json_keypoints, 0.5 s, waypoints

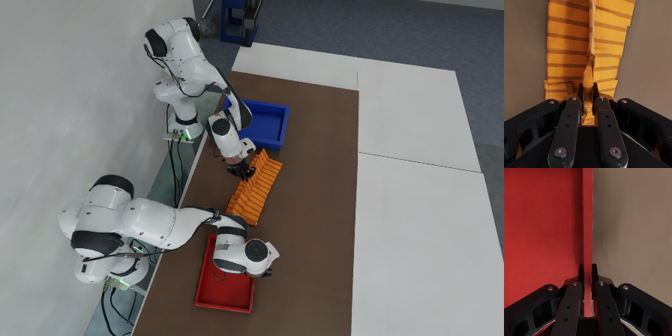R 536 -351 41, -1 2 -100, 100 8 -1, 9. L 417 22 133, 24 -1 -97, 97 -5 24, 12. Camera 576 -625 1270, -11 53 -84, 98 21 1
{"right": {"points": [537.2, -353.9, 160.9, 521.4, -352.5, 41.0, 550.7, -350.2, 40.8]}, "left": {"points": [388.0, 23.6, 249.0, 432.8, 21.4, 136.5, 401.9, 23.0, 128.8]}}

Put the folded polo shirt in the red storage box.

{"right": {"points": [543.0, -352.8, 158.5, 511.0, -355.5, 38.6, 574.5, -350.1, 38.5]}, "left": {"points": [391.5, 21.9, 248.1, 456.2, 18.6, 140.7, 385.7, 22.1, 122.9]}}
